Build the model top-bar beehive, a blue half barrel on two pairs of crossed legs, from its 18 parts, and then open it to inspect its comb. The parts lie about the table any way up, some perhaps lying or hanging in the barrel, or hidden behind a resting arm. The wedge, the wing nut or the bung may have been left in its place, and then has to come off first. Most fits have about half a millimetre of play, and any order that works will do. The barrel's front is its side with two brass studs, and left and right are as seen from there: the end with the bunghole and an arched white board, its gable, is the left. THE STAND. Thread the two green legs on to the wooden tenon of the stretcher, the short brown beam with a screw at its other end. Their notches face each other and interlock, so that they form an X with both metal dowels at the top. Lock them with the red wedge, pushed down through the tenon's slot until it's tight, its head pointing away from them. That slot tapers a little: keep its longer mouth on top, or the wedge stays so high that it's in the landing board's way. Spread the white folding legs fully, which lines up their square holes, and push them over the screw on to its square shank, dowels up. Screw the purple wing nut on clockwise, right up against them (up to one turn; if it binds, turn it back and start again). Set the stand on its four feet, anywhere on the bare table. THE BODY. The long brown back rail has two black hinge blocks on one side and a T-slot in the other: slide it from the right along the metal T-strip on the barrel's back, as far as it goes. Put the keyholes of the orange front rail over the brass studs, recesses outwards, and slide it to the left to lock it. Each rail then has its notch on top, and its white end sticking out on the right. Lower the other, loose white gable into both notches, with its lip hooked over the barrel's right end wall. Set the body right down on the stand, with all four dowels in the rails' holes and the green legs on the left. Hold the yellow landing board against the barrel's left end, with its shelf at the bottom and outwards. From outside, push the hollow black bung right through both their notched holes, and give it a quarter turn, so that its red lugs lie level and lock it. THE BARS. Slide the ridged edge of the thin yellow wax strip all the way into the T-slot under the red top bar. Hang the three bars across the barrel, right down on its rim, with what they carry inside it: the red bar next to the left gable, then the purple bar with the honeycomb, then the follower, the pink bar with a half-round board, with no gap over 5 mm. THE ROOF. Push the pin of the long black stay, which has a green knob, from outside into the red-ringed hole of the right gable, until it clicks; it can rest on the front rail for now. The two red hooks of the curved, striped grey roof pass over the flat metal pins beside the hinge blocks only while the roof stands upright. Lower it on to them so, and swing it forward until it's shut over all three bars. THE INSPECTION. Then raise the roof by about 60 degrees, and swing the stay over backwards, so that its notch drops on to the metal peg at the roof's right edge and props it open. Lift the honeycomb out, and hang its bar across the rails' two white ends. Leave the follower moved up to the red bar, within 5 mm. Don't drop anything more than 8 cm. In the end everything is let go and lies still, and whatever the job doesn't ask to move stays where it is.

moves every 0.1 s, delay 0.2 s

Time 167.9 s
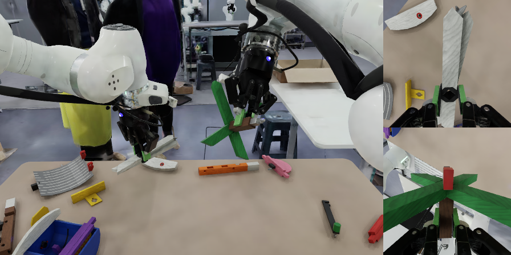C526 R528570392470575441588545513021e574531323 L466599418502598520575511434029e407514304

R496500499495509497490 L507477494504503500490
R496501499494511497490 L509464491506504500490
R498501500496507499490 L503477492503502500490
R496499499497507499490 L505482493503503500490
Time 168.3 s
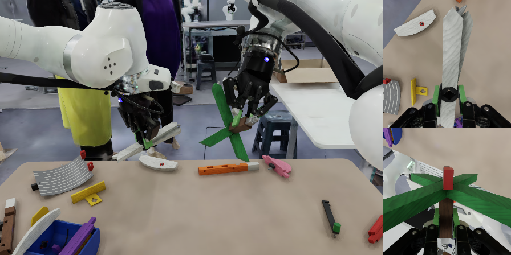C526 R526571392467573440591542500021e574531323 L469588415504597525572515432029e406512299

R495499498495510497490 L510478492504504500490
R495500498494511497490 L513465487506504500490
R497500499497506498490 L505478490503502500490
R497500500497507498490 L507483492503502500490
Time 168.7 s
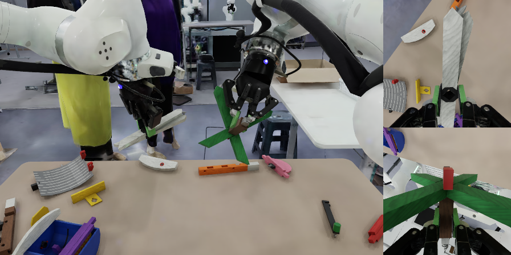C526 R525571392462570440592537486021e575530322 L472578411506595531568519430029e404510293

R496500499495510497490 L512480490504503500490
R496500498494511497490 L516468484505504500490
R497500499497506498490 L507480488503502500490
R496499499497506498490 L508485491503502500490
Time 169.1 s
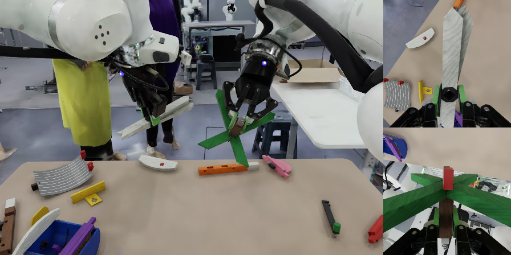C526 R524572392458568440591532472021e575529321 L477568406507593536565523428029e402509288

R496500499495510497490 L515483488504503500490
R496500499494512497490 L520473481505503500490
R497499498497507499490 L509482487503501500490
R496499498497506498490 L510487489503502500490
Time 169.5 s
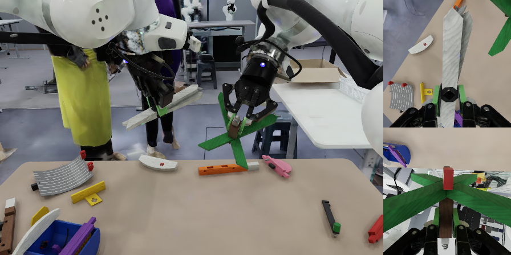C526 R523572392454567442588525459021e575527319 L483560401510591541563526427029e401508284

R496501499495509497490 L517486486504503500490
R496501499494511497490 L523478478506504500490
R497500499497507498490 L512486486503502500490
R498498499 L512491488503502500490
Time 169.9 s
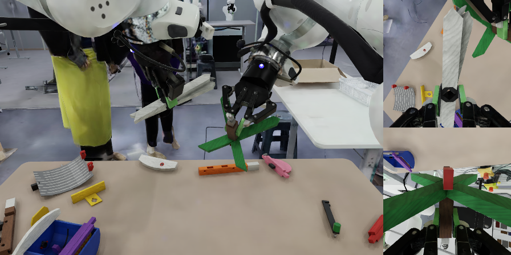C526 R522573392451566443584520450021e576526317 L488554396512589545560530426029e400508281

L519491484505504500490
L527485476507505500490
L513490485504502500490
L513495489503501500490
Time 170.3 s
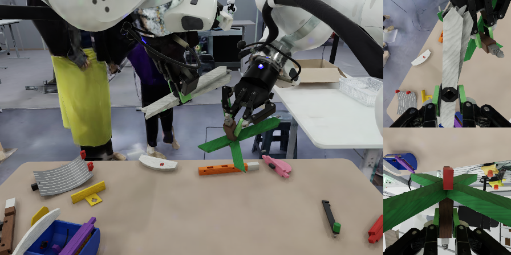C526 R521573391449566444582518446021e576525316 L498548387515585551556535425029e400508277

L521497484504503500490
L530494475506504500490
L516496485503502500490
L515502491504502500490
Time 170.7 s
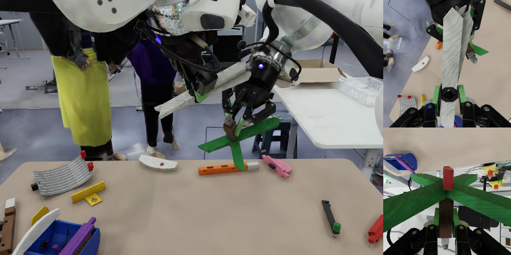C526 R521573391449566444582518446021e576525316 L506546380517582555553540425029e400508275

L520506490505503500490
L525507485505503499490
L518504489504502499490
L509501497
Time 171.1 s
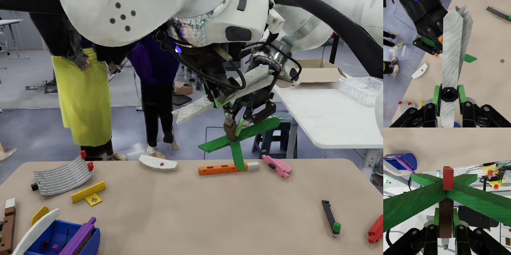C526 R521573391449566444582518446021e576525316 L514548374520578559550544425029e401508274

L507507501
L505509505501501501490
L506509505
L504506503
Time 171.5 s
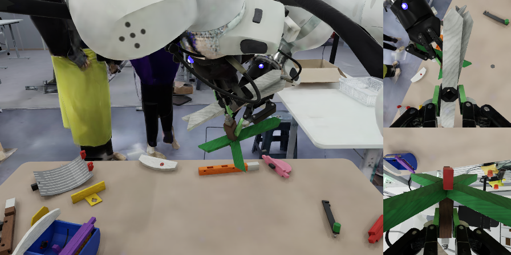C526 R521573391449565444582518446021e576525316 L517550374521577560549545425029e402508275

L503504503501500499490
L504505504
L504507503501501500490
L504506503
